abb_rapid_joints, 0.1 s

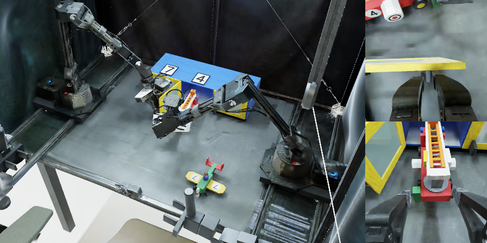R joints 17 39 -2 120 -85 -52, 46 -8 67, 89 4 -46, 6 -100 3, 58. L joints 21 4 43 -32 24 60, 86 112 38, -9 -44 -90, -98 21 -1, 8. Camera -963 -468 1076, 67 30 -68, 41 -91 0
T_ROB_R: MoveAbsJ [17.3,39.0,-2.2,120.5,-85.2,-51.5], vmax, fine, tool0;
T_ROB_R: g_MoveTo 58.0;
T_ROB_L: MoveAbsJ [20.8,3.9,42.6,-32.4,23.9,59.5], vmax, fine, tool0;
T_ROB_L: g_MoveTo 8.0;

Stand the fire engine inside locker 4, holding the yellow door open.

T_ROB_R: MoveAbsJ [17.0,38.7,-1.8,120.2,-84.9,-51.3], vmax, fine, tool0;
T_ROB_R: g_MoveTo 16.7;
T_ROB_L: g_MoveTo 3.0;
